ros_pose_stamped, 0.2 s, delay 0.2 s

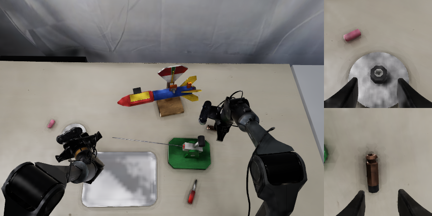R 401 -270 72, 23 -4 -97, 93 -28 23, 35. L 346 273 58, 68 46 -57, 55 -83 0, 41. Camera -4 -3 926, 48 -5 -88, -2 -100 4
right_pose: {position: {x: 0.4006, y: -0.2699, z: 0.0723}, orientation: {x: 0.796, y: 0.593, z: 0.081, w: 0.086}}
right_gripper: {position: 0.0347}
left_pose: {position: {x: 0.3459, y: 0.2726, z: 0.0584}, orientation: {x: -0.849, y: -0.256, z: -0.443, w: 0.135}}
left_gripper: {position: 0.0406}

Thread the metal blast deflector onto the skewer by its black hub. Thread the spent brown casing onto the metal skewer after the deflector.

right_pose: {position: {x: 0.3923, y: -0.2715, z: 0.0614}, orientation: {x: 0.793, y: 0.600, z: 0.063, w: 0.082}}
right_gripper: {position: 0.0339}
left_pose: {position: {x: 0.3459, y: 0.2729, z: 0.0584}, orientation: {x: -0.849, y: -0.256, z: -0.443, w: 0.135}}
left_gripper: {position: 0.0408}
